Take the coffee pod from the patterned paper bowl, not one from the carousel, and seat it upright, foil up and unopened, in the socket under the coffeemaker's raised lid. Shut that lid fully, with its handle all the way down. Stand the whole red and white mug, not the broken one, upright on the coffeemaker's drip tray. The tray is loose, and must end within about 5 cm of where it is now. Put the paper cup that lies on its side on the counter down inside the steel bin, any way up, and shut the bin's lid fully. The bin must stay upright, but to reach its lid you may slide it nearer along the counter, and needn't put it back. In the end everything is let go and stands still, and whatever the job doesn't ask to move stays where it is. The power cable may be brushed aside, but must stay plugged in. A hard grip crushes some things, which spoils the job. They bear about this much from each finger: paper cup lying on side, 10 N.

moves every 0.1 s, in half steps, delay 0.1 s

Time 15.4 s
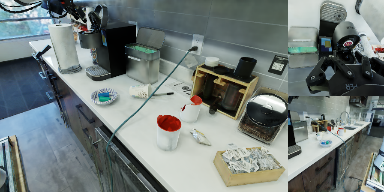C532 R414538507526578556420485558064e373488354

R545490500516506526460
R566486501525510534460
R576488499526510537460
R574492501528512539460
R569494504527510541466
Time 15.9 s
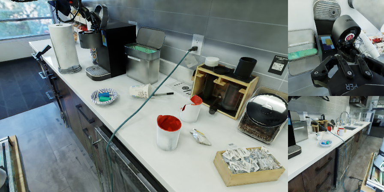C532 R424534507515575565427463558030e375488353

R566496515527510541474
R566496525527510541483
R568494542527510541492
R571492557529510542500
R573490574529510542500
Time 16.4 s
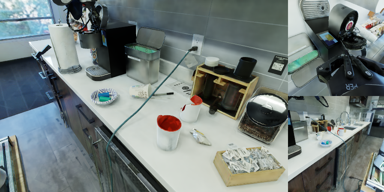C532 R437532507502564577445436554000e380489354

R575490585529510542500
R556494577521506532500
R555494582521506532500
R556492587523506534500
R546492578522504530500
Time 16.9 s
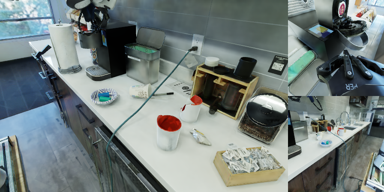C532 R449531516495552585464419547000e390496362

R544498584520504529500
R539502591520504529500
R520512601515502524500
R503520610512502521500
R484530615507502516500
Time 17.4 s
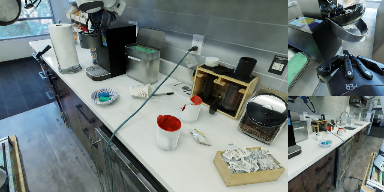C532 R456531527490541591477410538000e399505370

R474538615504502509500
R480532588501504506500
R490524561
R485508531
R475494511
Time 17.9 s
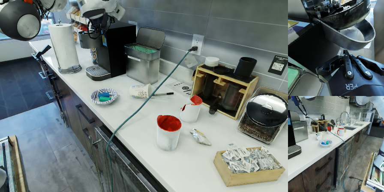C532 R451535541488537592481408535000e401515380

R460486495496504499500
R443480481495502497500
R428484463490502491500
R419488449487502487500
R406492437484502482500
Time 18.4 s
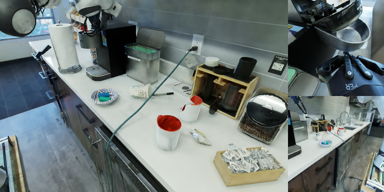C532 R448530540491537593479408534000e398511378

R399500430483500478500
R396504427481500477500
R395506429481500475500
R399516432481502475500
R404526435482504473500
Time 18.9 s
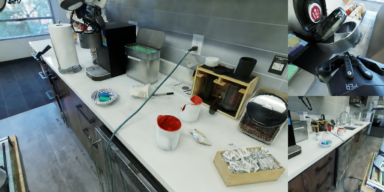C532 R433524531496542591468414539000e388499369

R412542439483504478500
R415552443484506480500
R423560451485506484500
R429564459487506487500
R442562468490504491500
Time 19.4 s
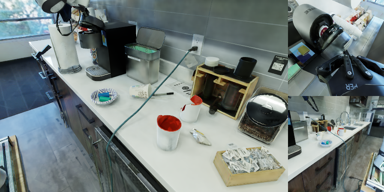C532 R417529523503548588456422544000e378492362

R451560474493504494500
R461556481494504499500
R466552486
R471540491
R475532494
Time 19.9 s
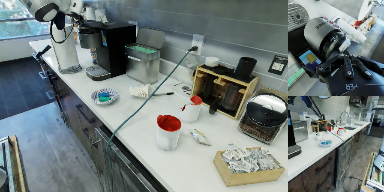C532 R410539520507551586453425547000e375490360

R478528497
R482526498
R484524498
R488526499
R488532499
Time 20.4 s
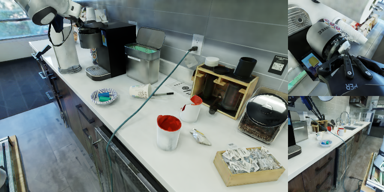C532 R408542519507550586454425548000e375490360

R490536500
R489536502
R491536502
R493534503
R493534503
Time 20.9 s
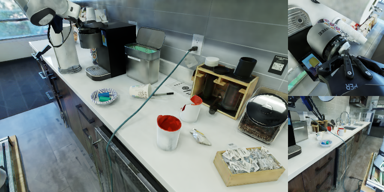C532 R408542519508549587454425547000e375490360

R495534503
R495534503
R495534505
R495534505
R495534505
R500502484493492494500
R505470462489484487500
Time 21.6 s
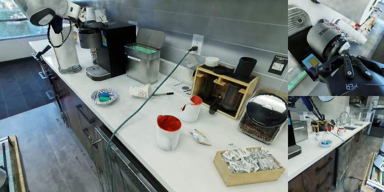C532 R407542519508549587454425547000e375490359

R513468445484476480540
R518466432481472477540
R521482429478468472540
R521500429476466472540
R524514432474464471540
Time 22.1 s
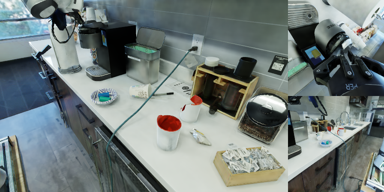C532 R412539511502557582438436545023e373487353

R528520433472462469535
R532520433472462469527
R534520434471462467519
R536520434471462467510
R535518436471462467500
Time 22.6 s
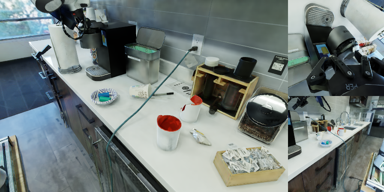C532 R418543500495569572418456537063e371486349

R539516439470460469500
R540516442472460469500
R546518443472460469500
R550520444470462469500
R554524445470462469500
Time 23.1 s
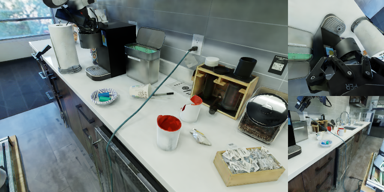C532 R425549489494581558405478520063e372485347

R557526449470462470500
R562532453470462470500
R568538456469462472500
R573542459469462472500
R575544460467462472500
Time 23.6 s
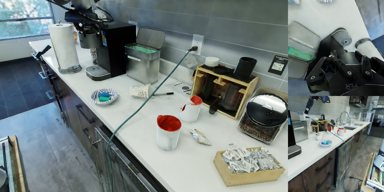C532 R435556478498591541400499496063e375486348

R579546461467462472500
R581546461467462472500
R581546461467462474500
R583544462467462474500
R585544462467462472500
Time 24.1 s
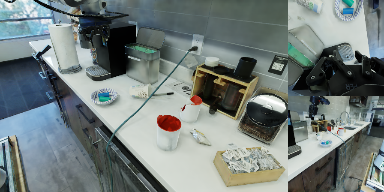C532 R445565471504597525405511472063e381488351

R585544460467462472500
R585544460467464472500
R585542460467464472500
R585542460467464472500
R585542460468464470500
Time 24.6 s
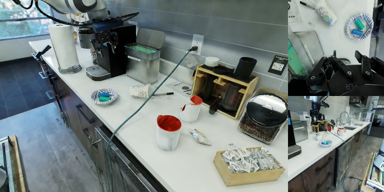C532 R458575463515598509417518447063e386491355

R583542460468464470500
R583542460470462470500
R582544464470462470500
R582546465470462470500
R578554473470462470500
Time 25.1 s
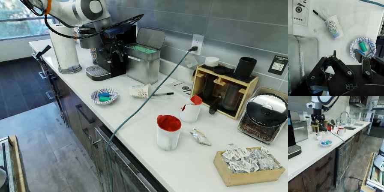C532 R471584454529595496436517425063e390494357

R574560480470462470500
R566562491471464473500
R558558499475468476500
R549550503478472479500
R537528507488480483500
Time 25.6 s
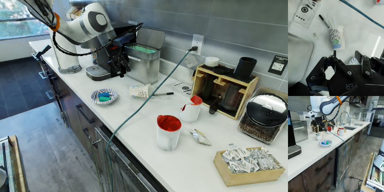C532 R481597450543589488457508410063e395497361

R535520508490484483500
R533512508491486486500
R531512507491488486500
R531512507491488486500
R531510509493490486500
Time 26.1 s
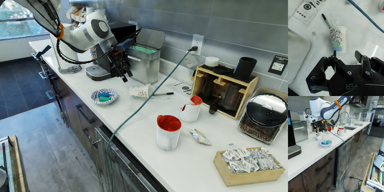C532 R484603449549586486466503406063e397500364

R528510511495490487500
R528508511495492487500
R528508511495492487500
R526504510496494489500
R524498512498494489500
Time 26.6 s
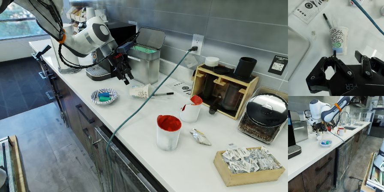C532 R486606449552584484471500404063e398501365

R522492511498496489500
R522490511500498490500
R520488513500498492500
R520488511500498492500
R518490510502500492500
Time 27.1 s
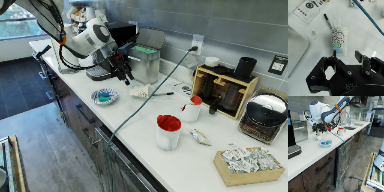C532 R487607449553583484473499404063e399502366

R514496509
R509500506
R503502505
hold
hold
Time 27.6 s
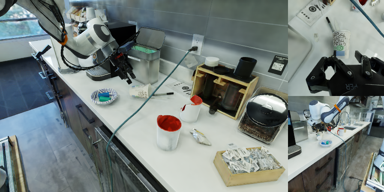C532 R489606450556582485474500403063e399502366

hold
hold
hold
hold
R505524497498498500500
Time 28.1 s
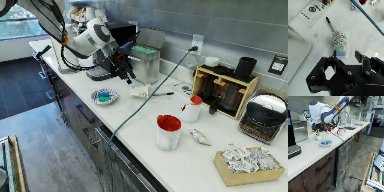C532 R489606451556582485473501404063e399503367

R511548496498496500500
R517572498
R521586497500494502500
R515566497
R510538500
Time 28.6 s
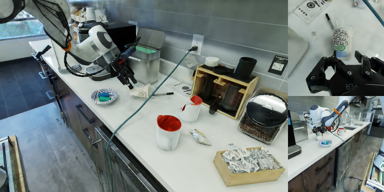C532 R491615450556582486475500403063e402506369

R505518503
R505510503
R505514503
R506520501
R506524501
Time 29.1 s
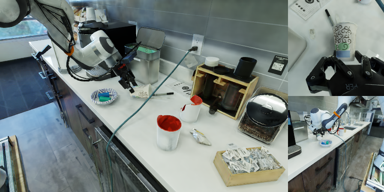C532 R492620450556582486476500403063e403508370

R506526501
R504528501
R504536501
R502534500
R500534500
